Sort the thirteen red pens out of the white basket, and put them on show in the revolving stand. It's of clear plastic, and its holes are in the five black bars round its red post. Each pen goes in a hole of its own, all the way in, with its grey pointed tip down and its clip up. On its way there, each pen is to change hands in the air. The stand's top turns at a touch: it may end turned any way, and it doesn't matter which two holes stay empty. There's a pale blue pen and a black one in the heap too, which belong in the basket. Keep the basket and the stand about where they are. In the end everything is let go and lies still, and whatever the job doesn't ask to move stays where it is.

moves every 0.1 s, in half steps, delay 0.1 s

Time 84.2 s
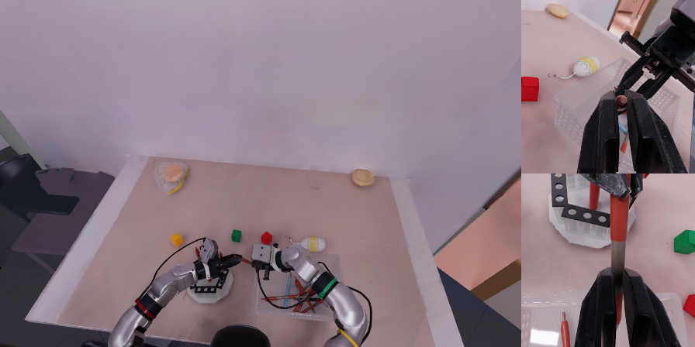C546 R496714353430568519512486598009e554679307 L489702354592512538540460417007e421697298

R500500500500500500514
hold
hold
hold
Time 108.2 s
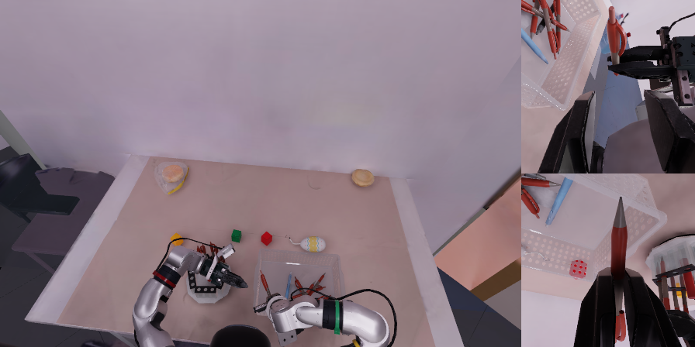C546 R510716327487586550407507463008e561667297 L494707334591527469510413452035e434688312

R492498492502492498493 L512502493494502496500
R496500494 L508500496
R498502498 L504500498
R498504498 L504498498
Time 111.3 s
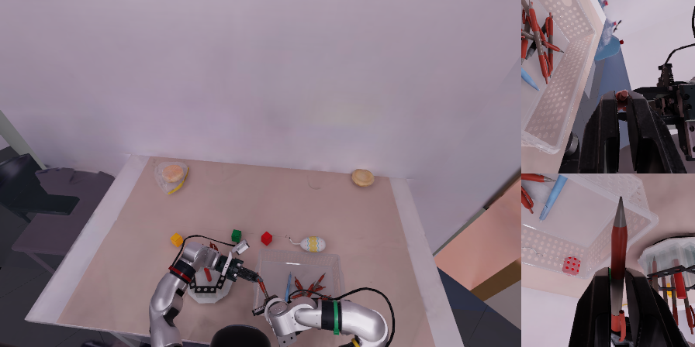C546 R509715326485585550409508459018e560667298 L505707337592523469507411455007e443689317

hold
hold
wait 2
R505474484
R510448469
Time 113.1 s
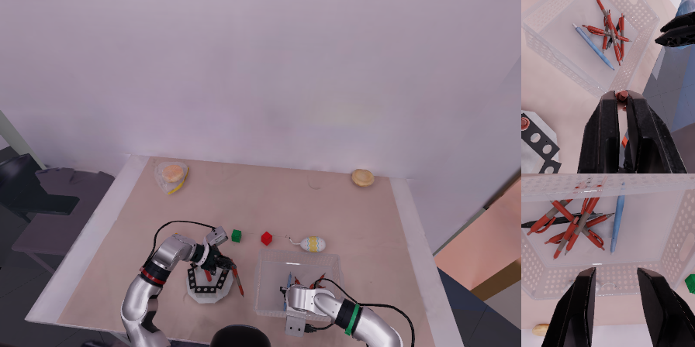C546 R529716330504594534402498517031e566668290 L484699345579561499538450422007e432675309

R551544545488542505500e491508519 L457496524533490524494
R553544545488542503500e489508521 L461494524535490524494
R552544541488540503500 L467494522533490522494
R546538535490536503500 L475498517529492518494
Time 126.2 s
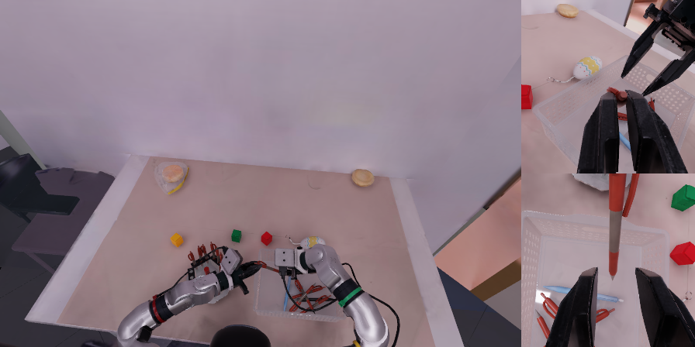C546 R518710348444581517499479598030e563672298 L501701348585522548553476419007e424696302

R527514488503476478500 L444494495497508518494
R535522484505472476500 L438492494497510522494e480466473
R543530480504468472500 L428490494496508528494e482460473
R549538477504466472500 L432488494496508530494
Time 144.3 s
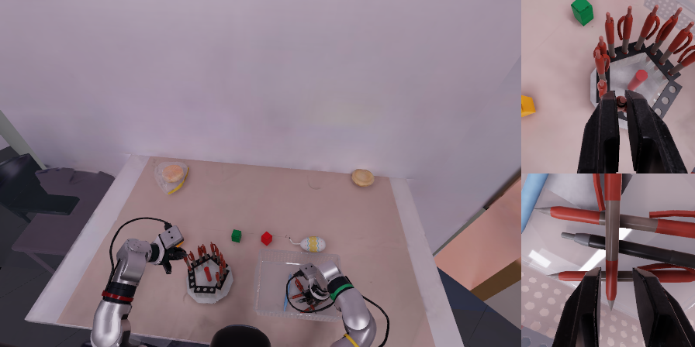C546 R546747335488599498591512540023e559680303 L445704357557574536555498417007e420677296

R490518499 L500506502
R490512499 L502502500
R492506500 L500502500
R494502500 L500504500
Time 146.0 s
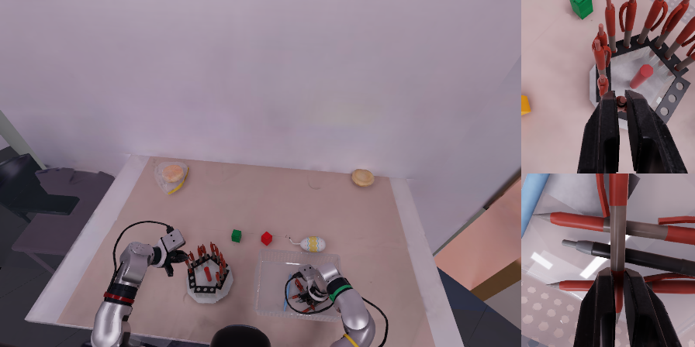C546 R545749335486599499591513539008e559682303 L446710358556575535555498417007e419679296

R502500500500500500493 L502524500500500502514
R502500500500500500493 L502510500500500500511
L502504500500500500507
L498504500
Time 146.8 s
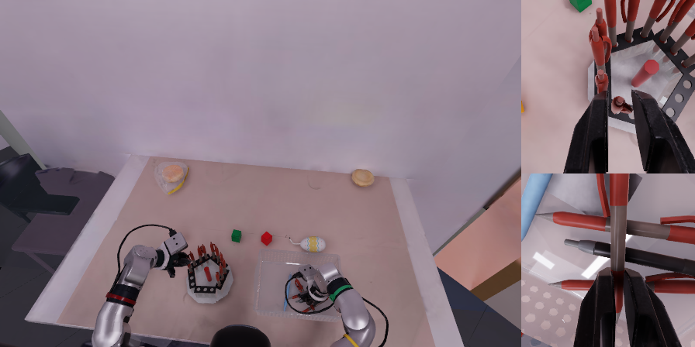C546 R544749335485599498591514539008e559681303 L446714358556575535555498417017e419680296

R504448500 L481470487
R502428500 L465438476
R484434503508488508493 L491442476497504490500
R464450504517478515493 L525470485495506480500
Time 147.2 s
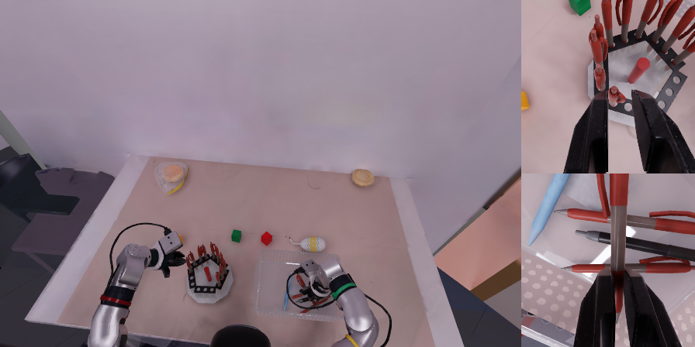C546 R545740336484599500591515539008e560677302 L443708355557574535555497416017e418678294

R446458507525470523493 L553486487492508470519
R437454514529468524493 L565482486492510466519
R433454516529466524493 L567482486494510466511
R433454516529466524493 L567482486494510466500
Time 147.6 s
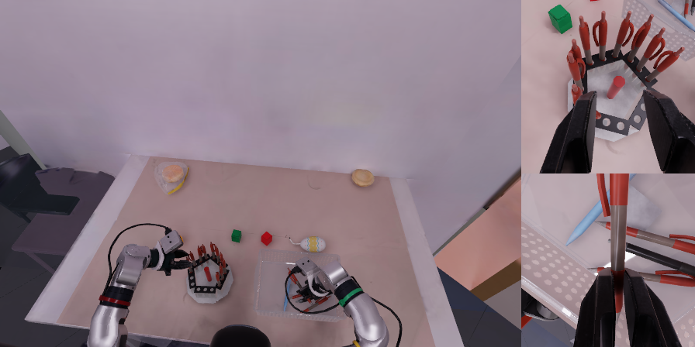C546 R537733336471595509582519554008e563674298 L450705353569566530551485415034e418678294

R433454516529468524493 L567484486494510466500
R431452516530468526493 L569482486494510466500
R429452516530468526493 L567482484494510466500
R431452516530468526493 L567482484494512466500
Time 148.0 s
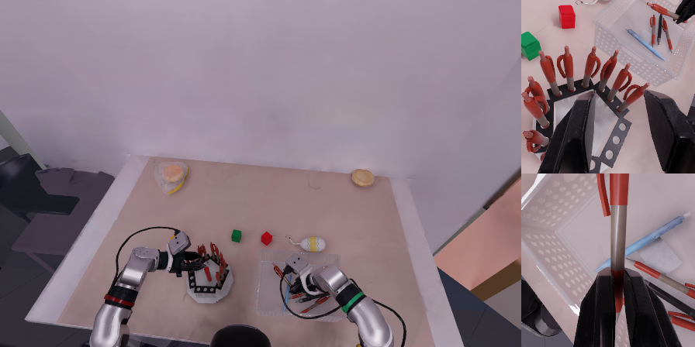C546 R526726339455588517567521571008e565673295 L461703351582553524543472414035e418680295

R431454514530468526493 L567482484496512466500
R429454514530468526493 L567482484496510466500
R433454514529470524493 L561482484496510468500
R439458512525474521493 L555482487498508472500
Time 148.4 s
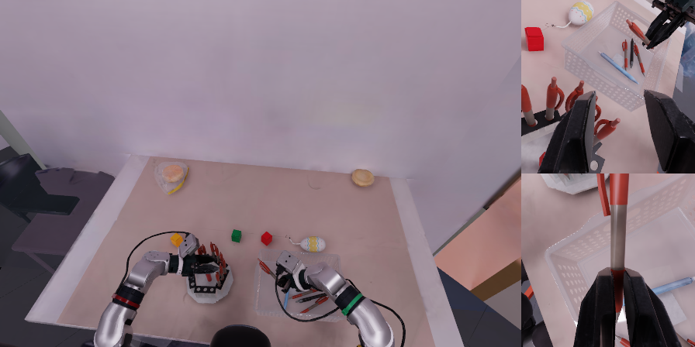C546 R515719341439577521550517585008e565674295 L472702348591537517532461413035e419684297

R448464509521478517493 L545482489499508476500
R468476506513486511493e496514508 L528486492501504486500
R474480505511490509493e496514508 L522486495501504488500
R474480507510492507493 L522490495501504488500
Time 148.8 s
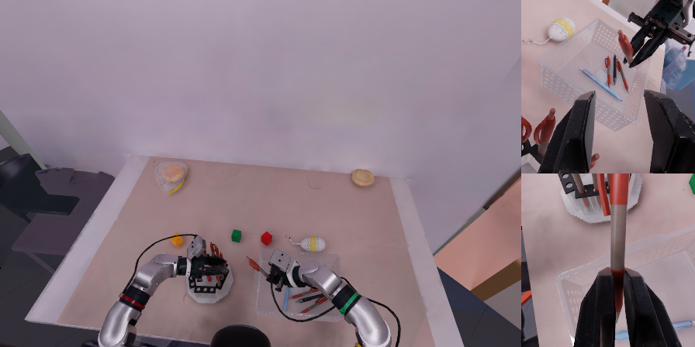C546 R508715342430569520539513591008e564675297 L479701346595527513524456413035e419686298

R474476507512490507493 L522490495499504488500
R478480507510492507493 L520490495499504490500
R480482507508492508493 L518490495501504490500
R480484505506494508493 L516490495501504490500e504518504
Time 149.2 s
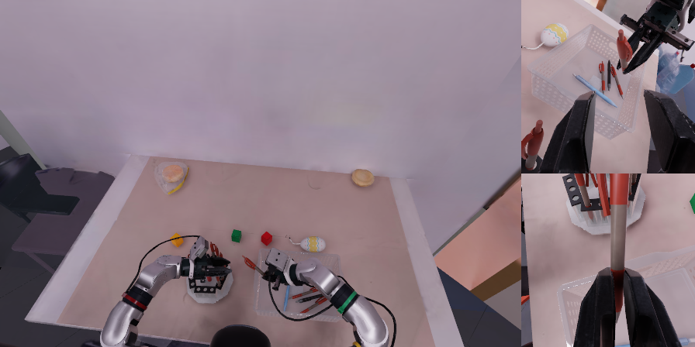C546 R505713343427565520534510593008e564676298 L481701346597522512521455413035e420688298

R480484505508494508493 L516490495501504490500
R482484505508494508493 L514490495502502492500
R486486505506496506493 L510492497
R490490503 L508492498
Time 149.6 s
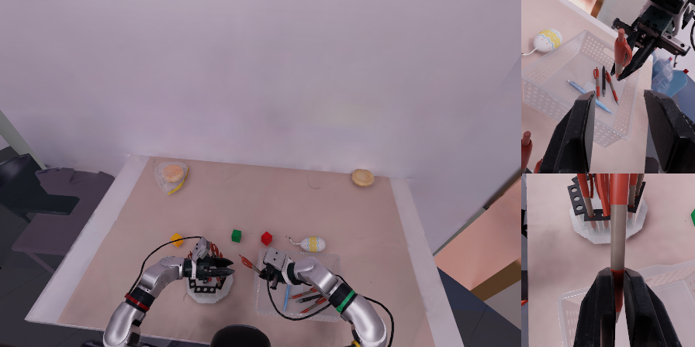C546 R502711344425562520531508595008e563677299 L483701345598518511518453414035e420690299

R494492502 L506490498
R494492500 L506490498
R494492500 L506490498
R494492500 L504492498
R496494500 L504492498
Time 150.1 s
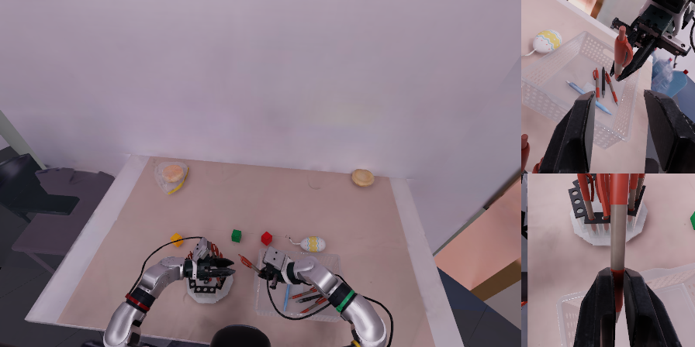C546 R502711344424562520531507595008e563677299 L484701345598517511518453413035e420691299

R496496500 L502496498
hold
hold
hold
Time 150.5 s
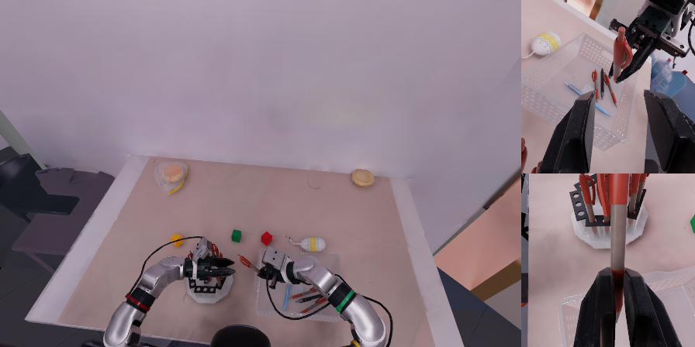C546 R501710344423561520530507595008e563677299 L484700345598517510517453413035e421691299

hold
L523484511498502500495
L547470523498502500495
L542476526
L523494521494498504495
L513498515494496504495
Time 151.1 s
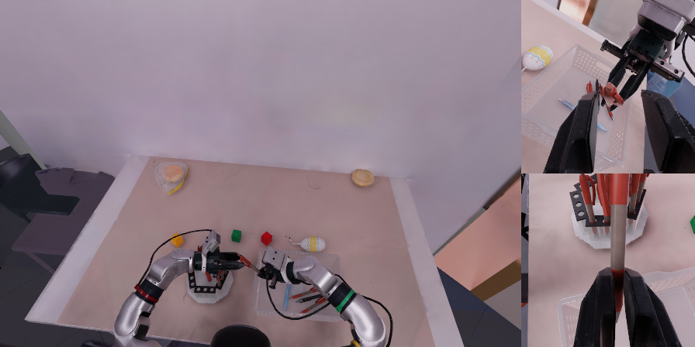C546 R501710344423561520530507595008e563677299 L491694347599515508514454412030e425690304

L509500510496498502491
L502504506498498502493
L498506504
L498506502
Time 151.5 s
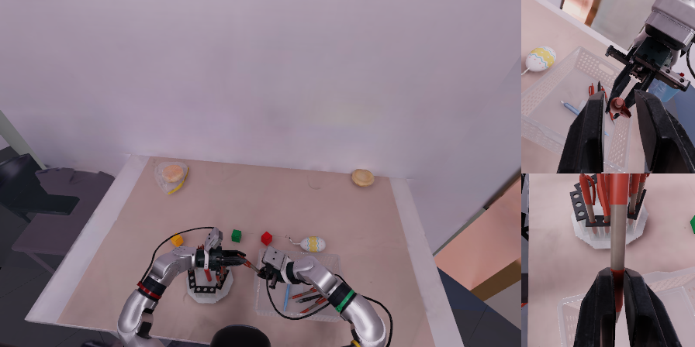C546 R501710344423561520530507595008e563677299 L493694349598516509515453413021e426689306

L500506502
L500504502
L498504502498500502479
L498502502500500502479
L500502500500500500492
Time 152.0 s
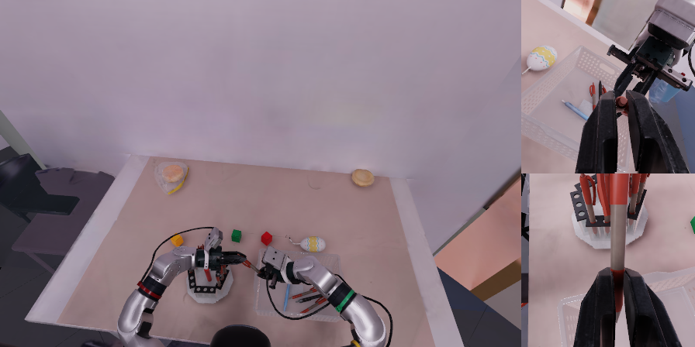C546 R501710344423561520530507595008e563677299 L492694349598516509516453413008e426689306

L500502498500500500494
L500502498500500500494
L500502498500500500494
R502500500500500500519
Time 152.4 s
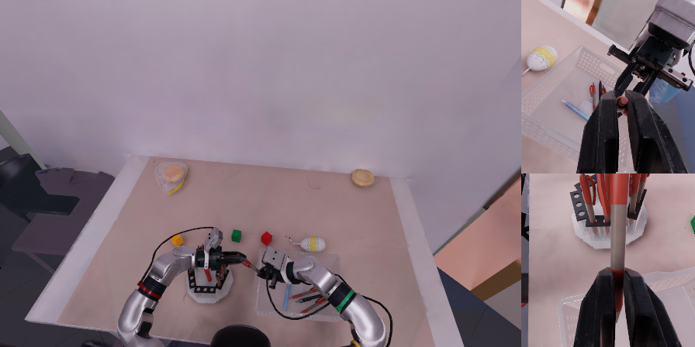C546 R501710344423561520530507595008e563677299 L492694349598516509516453413007e426689306

R500500500500500500519
R500500500500500500514
hold
hold
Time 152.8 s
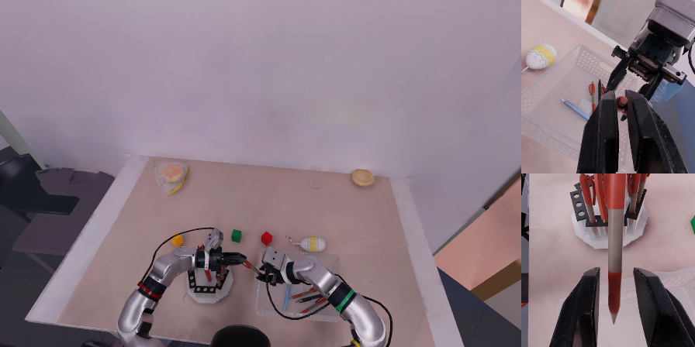C546 R501710344423561520530507595026e563677299 L493695349598517509516453413007e426690306

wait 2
R524482495
R547464487
R559478489501490486506 L475490487501498514494
R556504493502478472506 L452482473503494526494
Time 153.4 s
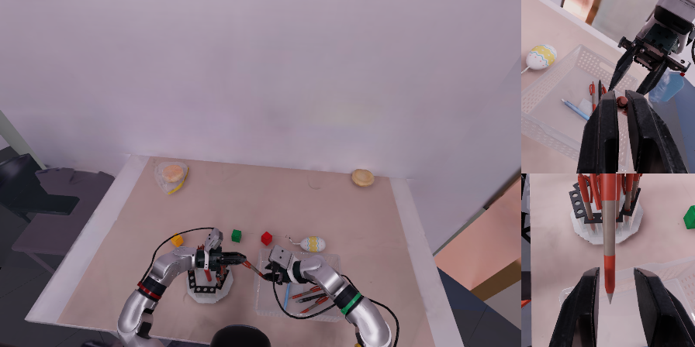C546 R507707343424561520531507595027e565675296 L492694349598518509517453413007e425689305

R558528501504474462500 L436476464506494534494
R564540504504476460500 L438476461504498532494
R542528504503484474500 L460486474501500520494
R542530504504482472500 L455496485503498524494
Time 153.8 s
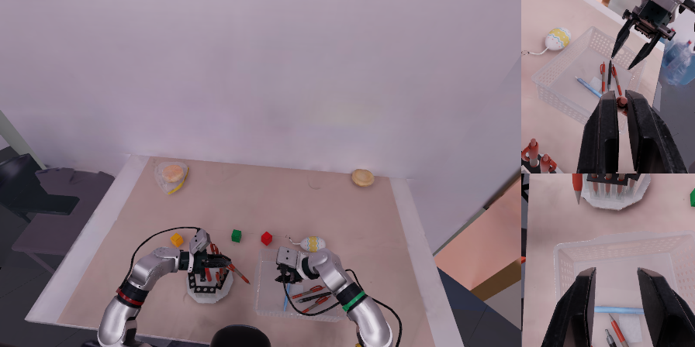C546 R516710343434575511518500598031e564673296 L481689344593534514528461412007e420681298

R546536501504478468500 L443496487506496528494
R556548503504474462500 L426498494508494534494
R558552503504474460500 L422510500506492536494
R560554503504474460500 L421520513506492538494
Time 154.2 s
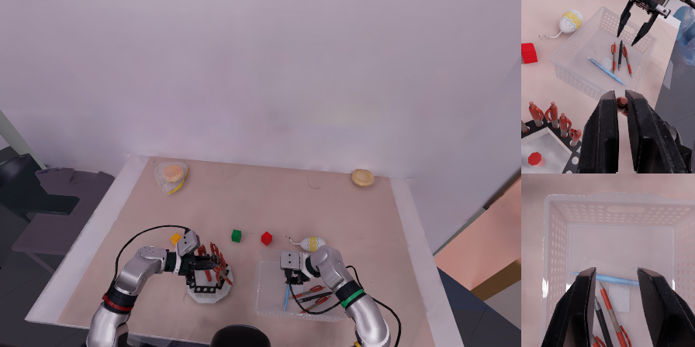C546 R524716343448585505504496600031e563674297 L471687341586548517534471411007e419676294

R562560500504474460500 L419528521508492538494
R560558501502474462500 L421538529508492536494
R554552501502478464500 L430540532508492532494
R544542501500482472500 L445534527507494526494
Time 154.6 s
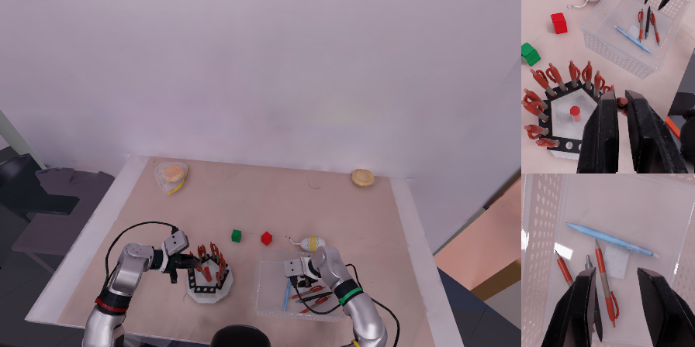C546 R533725344467595501487494599031e563676299 L459690344574563524542485410007e418674292

R534534500501486478500 L457530524505496520494
R528526500499490482500 L467530522503498516494
R524522501499492484500 L471528520501496514494
R520518499499494488500 L477526515501498512494
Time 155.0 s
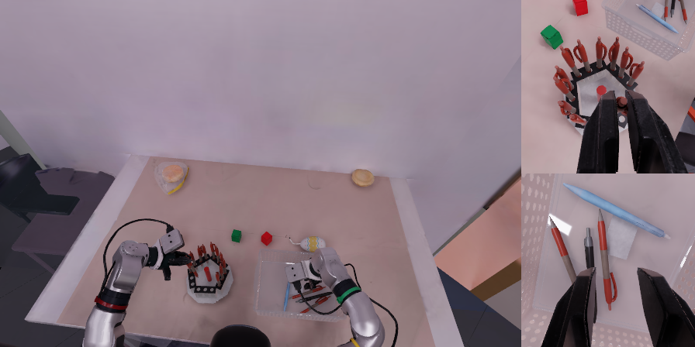C546 R539730344479598500478495597031e562677300 L452694348567569528544494411007e418674293

R518516497499494490500 L481522513499498510494
R514514499500496492500 L483522511498498508494
R514514499500496492500 L485520511498498506494
R514514499500498492500 L485518511500498506494
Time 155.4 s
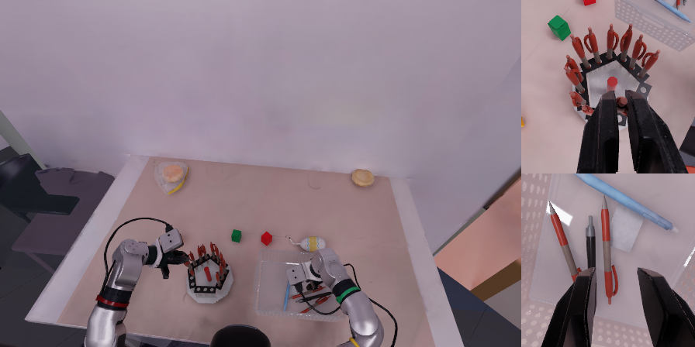C546 R541732344484599500474496597031e562677300 L449697350563572529545497411007e419675294

R514514499500496492500e494492504 L485518511500498508494
R512510497498498492500e494490504 L488516507498498506494
R508506498 L492514504
R500506496 L494512502
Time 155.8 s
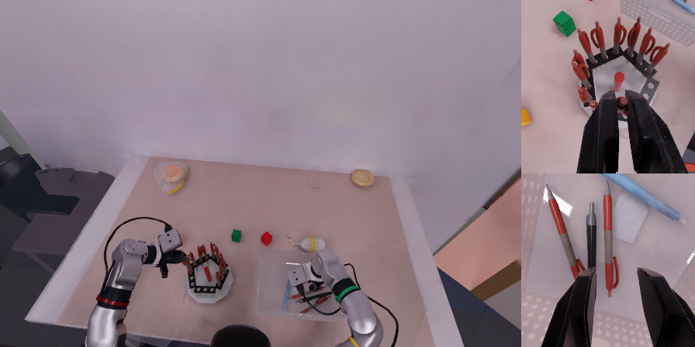C546 R543733345489599500472497596031e561677301 L448698351562573530545499411007e419675294

R500502500 L496512502
L496510500
L496510500
L496508500
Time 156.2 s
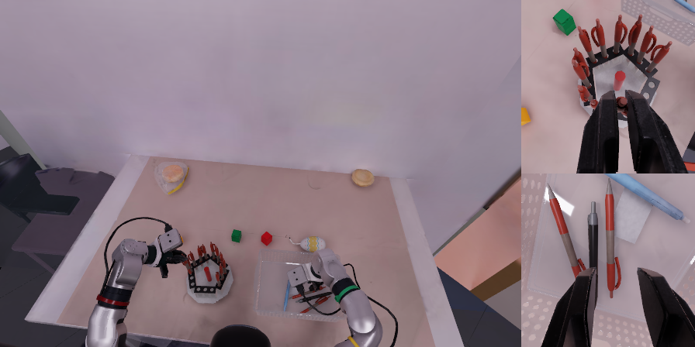C546 R543734344489599499472498596031e561677301 L447698352561573530545499411007e419675294

L498504500
hold
hold
hold
R498528502496498502486 L504506502
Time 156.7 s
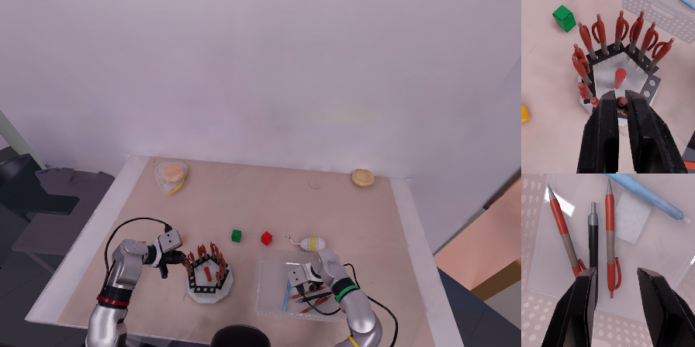C546 R543734344489599499473498596031e561677301 L447699352561574530546498411007e419676294

R498550504492498502486 L506512502
R500560504492500502492 L508514502
R506544504494502500500 L510508499
R504536500 L508506500
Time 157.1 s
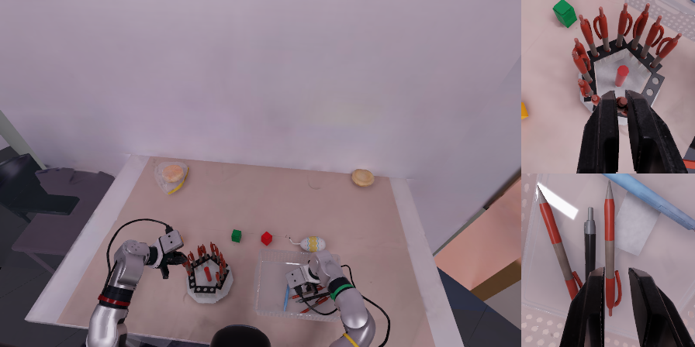C546 R542741345488599495471502596018e559681304 L447702352559575530547498412007e419676294

R502532498 L506510500
R502532496 L504510500
R504522498 L504502500
R504518498 L502502500
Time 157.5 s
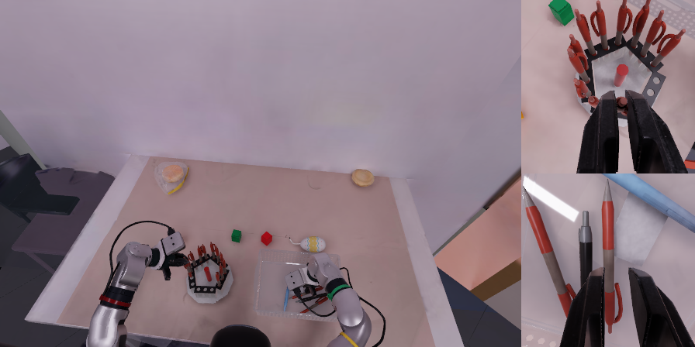C546 R542746345487599494472502596018e558684305 L448704352560575529547498412007e418677294

R504518496 L502504498
R504520496 L500506498
R504520496 L502502500
R504520496 L500500500
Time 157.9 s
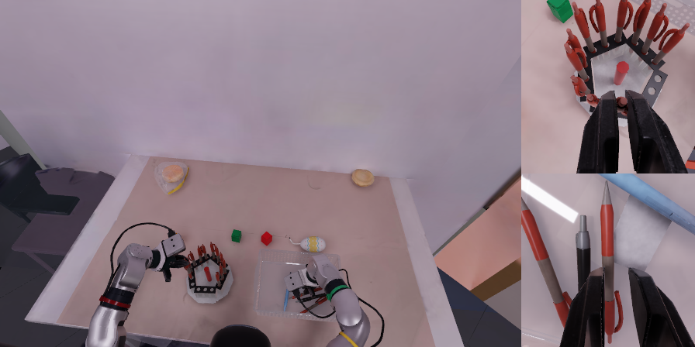C546 R541748345487599494472502596018e557685305 L447706352559575529547498412007e418677293

R506520496 L500500500
R506520496
R506520496 L502496498
R508514492 L502494498
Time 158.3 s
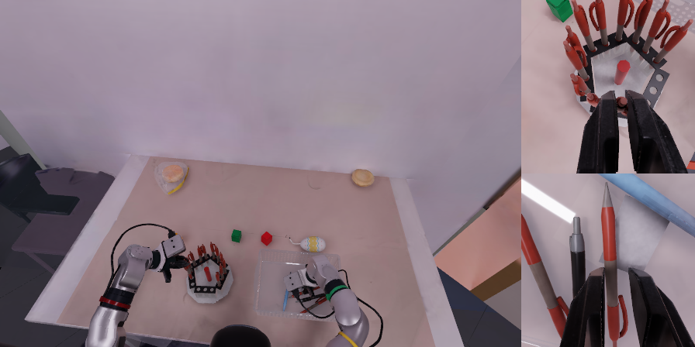C546 R541750345486599495472501596018e557686305 L447707352560575530546498411007e418678293

R508508496 L502494500
R508508494 L500494500
R508508494 L500494500
R508506494 L502494500
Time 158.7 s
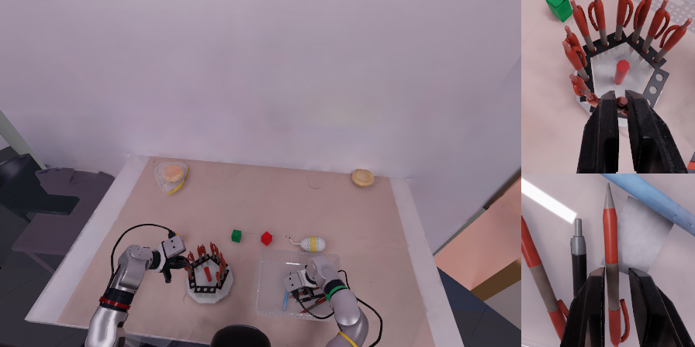C546 R541750345486599495472501596018e557686306 L447707352560575530546498411007e418678293

R506506494 L502494500
R504506496
R504506496
R504506496
R504506496
R504506496
R504506496
R504506496
R504506496
R504506496
R504506496
R504506496498500498483 L500522500
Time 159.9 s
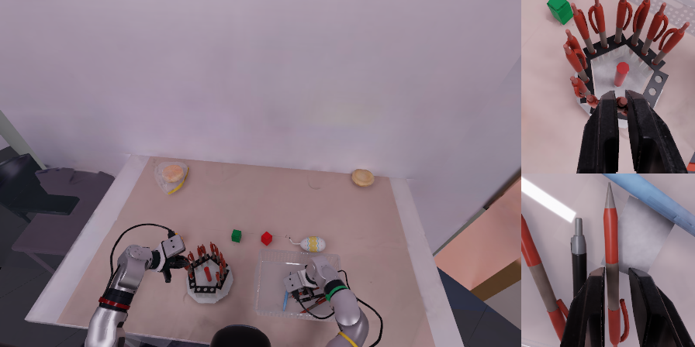C546 R541750345487599495471501596018e557686305 L447707352560574530546498411007e417678293

R504506496498500498483 L500544502
R504506496498500500493 L500548502
R502506496498500500493 L502540502
R502506496498500498493 L502524500500502500514
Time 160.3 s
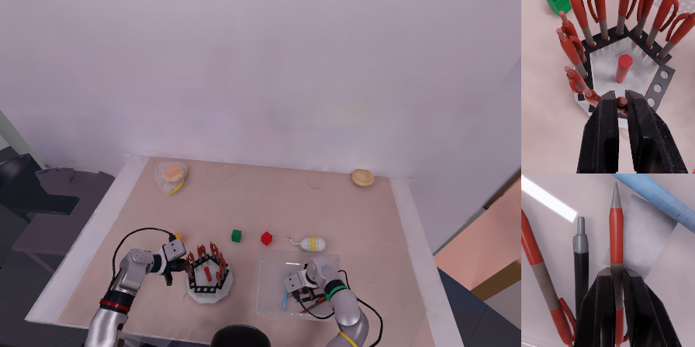C546 R541750345487599494470502595008e557686305 L447713352560574530547498412007e417679292

R502506496 L502514500498502500511
R502506496 L502508500498500500507
R502506496 L502508498
R502506496 L500506498
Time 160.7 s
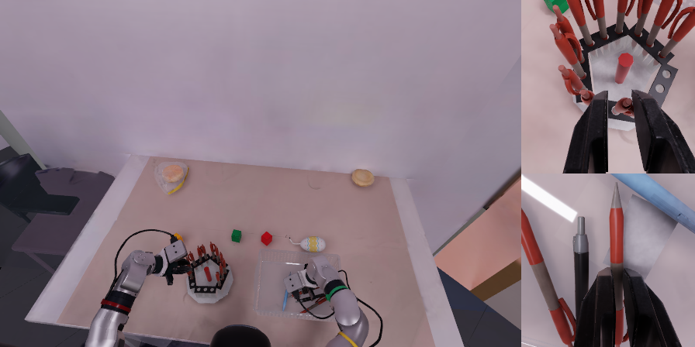C546 R541750345487599494470502595008e557686305 L448714352561574530546498411017e417680292

R502506496 L500506498
R504494496 L498506498
R504482498 L500504498
R504452498 L479472489
